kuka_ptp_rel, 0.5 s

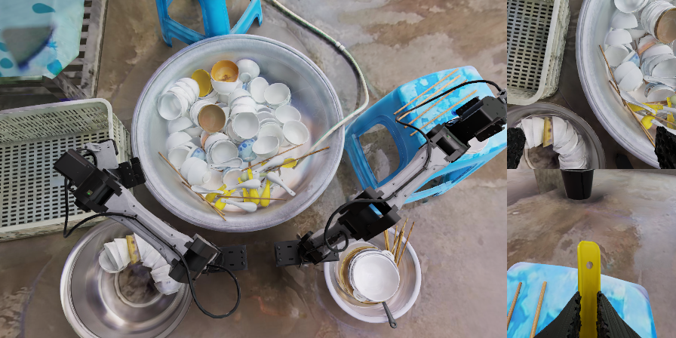R joints -55 108 106 -17 9 3, 306 -641 616, 40 -86 -31, -91 -42 -1, 13. L joints 48 86 101 -82 15 31, 243 359 550, 44 10 -89, 23 -97 1, 94. Camera -21 24 1418, 27 -2 -96, -9 -100 0

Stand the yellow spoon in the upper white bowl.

R: PTP_REL {A1 0.78, A2 -0.38, A3 -2.34, A4 -0.15, A5 -2.60, A6 0.01}
R: GRIP(0.0)
L: GRIP(93.7)
